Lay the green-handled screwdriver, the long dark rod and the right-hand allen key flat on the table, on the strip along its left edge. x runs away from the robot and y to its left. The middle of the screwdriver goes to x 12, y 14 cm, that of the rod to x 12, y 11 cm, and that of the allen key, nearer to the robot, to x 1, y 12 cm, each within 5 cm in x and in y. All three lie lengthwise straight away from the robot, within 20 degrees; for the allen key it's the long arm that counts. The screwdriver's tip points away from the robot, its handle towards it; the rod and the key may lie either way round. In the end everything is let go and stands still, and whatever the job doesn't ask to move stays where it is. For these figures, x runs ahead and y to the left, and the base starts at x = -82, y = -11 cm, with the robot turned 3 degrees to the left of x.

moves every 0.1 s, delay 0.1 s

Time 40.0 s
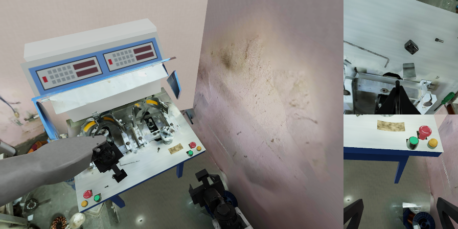C550 R531686310477564573590486541089e582642169 L432679323491599512425502434005e368580245 E500551

L434507490500505501496e483482465
L423516494499508501496
L415520503499509503496
L430525520500513502496
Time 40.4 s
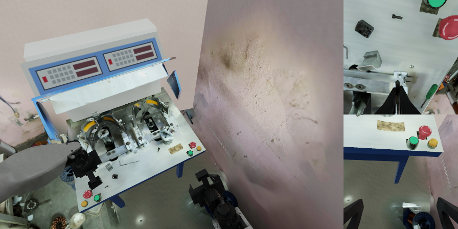C550 R531686310477564573590486541089e582642169 L405685321492599513418501443005e364576236 E500551

L447529531500515500496
L472531529500512500496
L490531524500508500496
L504525513500505499496
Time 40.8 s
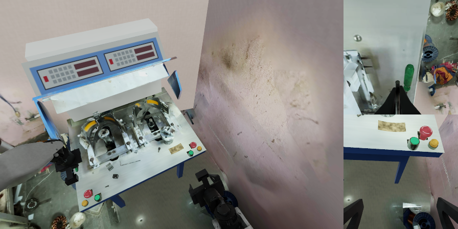C550 R531686310477564573590486541089e582642169 L388697331493599515409500458005e366578239 E500551

L505520505
L504512502
L501509500
L499504500
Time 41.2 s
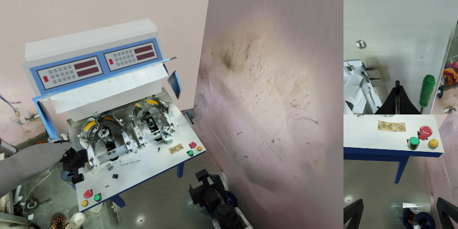C550 R531686310477564573590486541089e582642169 L390703333494599514408501460005e368583242 E500551

hold
hold
hold
L500500501500500500514
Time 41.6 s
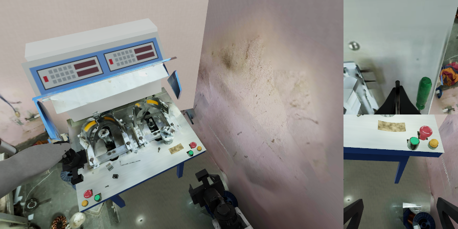C550 R531686310477564573590486541089e582642169 L390703333494599514409500460005e368583242 E500551

L500500501500500500513
L500499501500500500511
hold
hold
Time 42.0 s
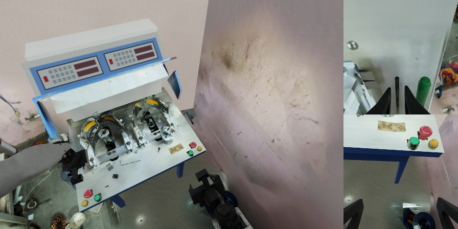C550 R531686310477564573590486541089e582642169 L389703333494599514409500459017e368583242 E500551

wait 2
L500489500
L500478500
L505469499500497499500
L502462501500493500500
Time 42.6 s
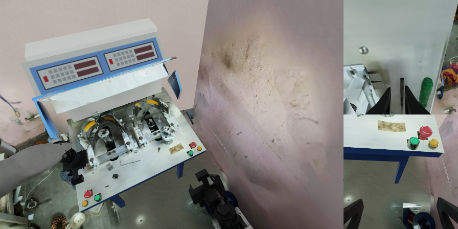C550 R531686310477564573590486541089e582642169 L392698331495599512409500459017e367581241 E500551

L508465503500488500500
L517472503499484499500
L528480501498479498500
L537484501498475498500
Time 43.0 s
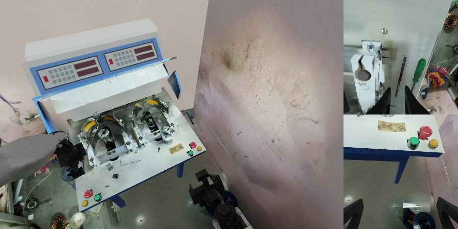C550 R531686310477564573590486541089e582642169 L396686331491599509422499438017e366578240 E500551

L544491503498475497517
L546495504499475496517
L545500503499475496510
L544503502498475496500
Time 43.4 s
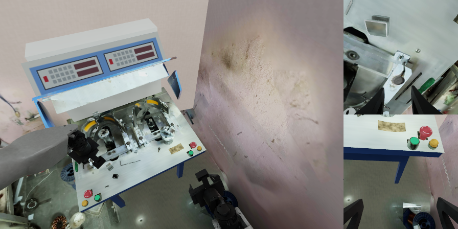C550 R531686310477564573590486541089e582642169 L412682334493600505452501412033e369582245 E500551

L544508501497475496500e516526512
L546510501498475496500e518528511
L547516498498475496500
L545521495498475496500
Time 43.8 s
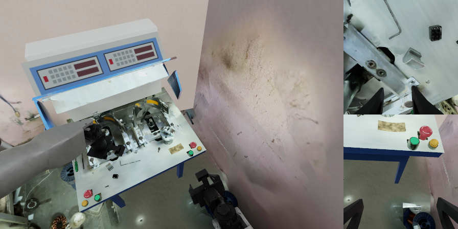C550 R531686310477564573590486541089e582642169 L429684336497600502488502401034e375591250 E500551

L544522499499475497500
L543524499499476498500
L534527501499482498500
L527531498499488499500
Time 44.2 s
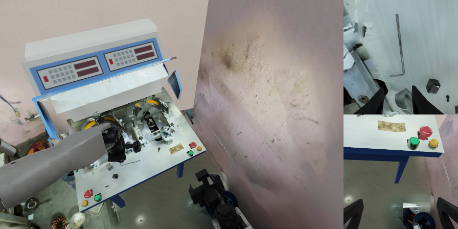C550 R531686310477564573590486541089e582642169 L444693337500600501521501402034e383601253 E500551

L513528496499494500500
L506523496
L501512498e506510496
L498505500e503506496
